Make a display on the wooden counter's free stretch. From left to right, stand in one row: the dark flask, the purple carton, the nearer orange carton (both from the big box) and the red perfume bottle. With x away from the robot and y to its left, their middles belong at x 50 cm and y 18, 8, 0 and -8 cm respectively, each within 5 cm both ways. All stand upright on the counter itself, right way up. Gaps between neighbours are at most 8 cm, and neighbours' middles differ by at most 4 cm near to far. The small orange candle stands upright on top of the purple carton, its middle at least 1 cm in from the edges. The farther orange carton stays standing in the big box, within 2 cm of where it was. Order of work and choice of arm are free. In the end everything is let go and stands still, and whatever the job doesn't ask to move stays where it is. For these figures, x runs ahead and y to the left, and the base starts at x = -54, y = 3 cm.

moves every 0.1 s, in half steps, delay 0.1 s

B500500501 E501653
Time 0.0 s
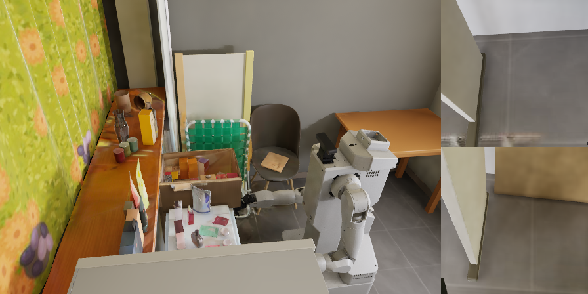C534 R506931663421561497485486598089e657902676 L522929522422560484488511599089e672902548 E500515

R501496496 E500653
R501496496 E500613
R499498496 E500538
hold
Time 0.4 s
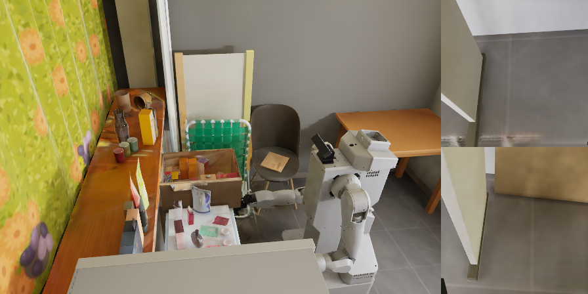C534 R506931663421561497485486598089e658902676 L522929522422560484488511599089e673902548 E500541

R501498496
R524490501498500500500 L524494501502502500500
R546482502496498499500 L546486502
R566480505494498499500 L570484504504502501500
R576486508492498497500 L579488501506502501500
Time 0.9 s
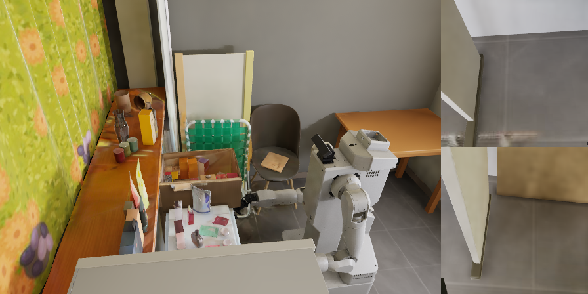C534 R510928662420560496485487598089e662901676 L527926523421560486489510599089e677902549 E500541

R578486507492498497500 L581486501506504501500
R552490503 L554492501
R552486503496498499500 L552488501502502498500
R558478504494498499500 L560482502504502501500
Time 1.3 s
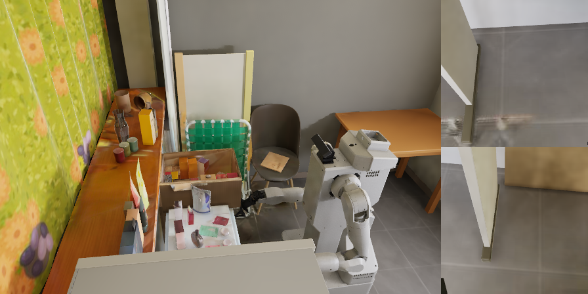C534 R522925664421560492484491598089e674900678 L540924523421560489491506599089e691900548 E500541

R572470508492498499500 L574472502506502503500
R556488504494498497500 L559490500
R562464503492498497500 L566470503504504499500
R574434502488496498500 L580440505508506501500
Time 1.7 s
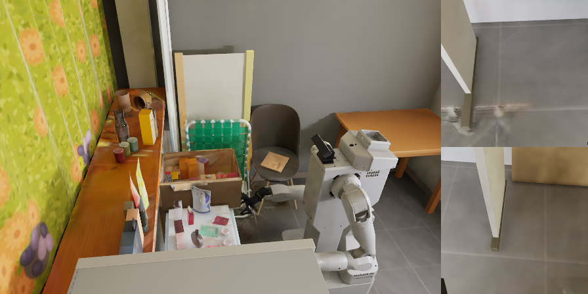C534 R533920665421561489483496598089e684898680 L552919524420560492492503600089e702898549 E500541

R572398506492498501500e560478518 L579402501505506505500
R560398502498502500500e541484514 L569402499502506502500
R533388496 L540390505499508504500e530484458
R515378494500502502500 L520376503499508506500e503492450
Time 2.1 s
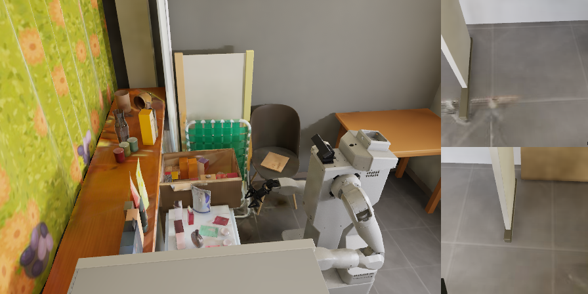C534 R547899664422561485482501598089e692894685 L566899525419558499497498600089e713893544 E500541

R500372498 L506372497497508504500
R500360502504502501500e391428764 L499372496497506506500
R505332497e362414768 L498364502497510504500e481420255
R508348489e370414739 L500390500496508501500e483420284
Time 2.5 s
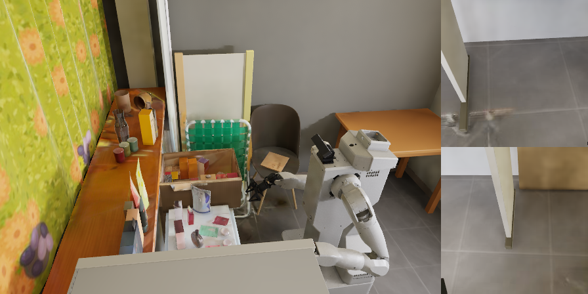C534 R546889666421559487485502599089e688892697 L566883524417555500499498600089e713891531 E500541

R510328489506500499500e345404729 L501362504496510501500e467404273
R514358490506500497500e362402707 L501386504496508501500e471408302
R516338488506500497500e346410679 L502362502496510501500e455396298
R516320488507500495500e356410634 L503340505496510501500e451376314
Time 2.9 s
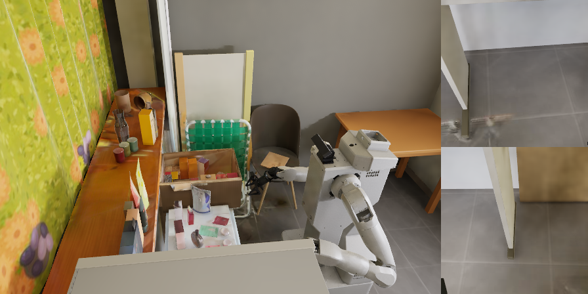C534 R545874665419558487486503599089e677886716 L566872524416555502501498600089e711883510 E500541

R514348490508500497500e387408600 L501364504496510501500e468360340
R511340491506496503500e412406567 L501348506495510503500e466354364
R505388493506498501500e458424527 L503390506496508501500e487352391
R500400498501498506500 L501384504495508503500e486364413
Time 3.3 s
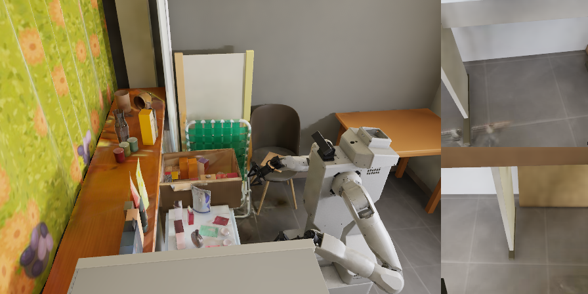C534 R546850664419558488486501599089e662874730 L566852524415553505505498600089e707867491 E500541

R501444496503504496500 L502426502496506499500e502374440
R501422496500498502500 L500414500498504502500
R500438498500500500500 L504444503
R500460498503504496500 L502466500e517386466
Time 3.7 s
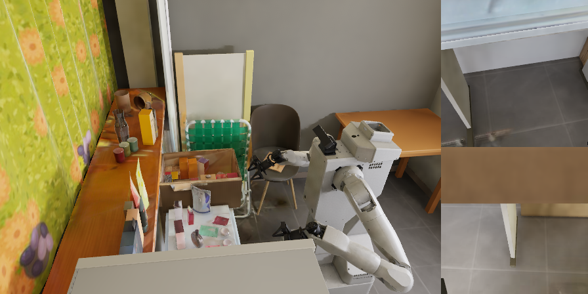C534 R547837663419557487485502599089e661863730 L566836524415552507509500600089e706843479 E500541

R500434500500502502500 L500438500500502502500e509372453
R503444494499504496500 L506454503499506496500e507370452
R500416500499500504500 L499414496496504501500
R500436500500502500500 L502438500
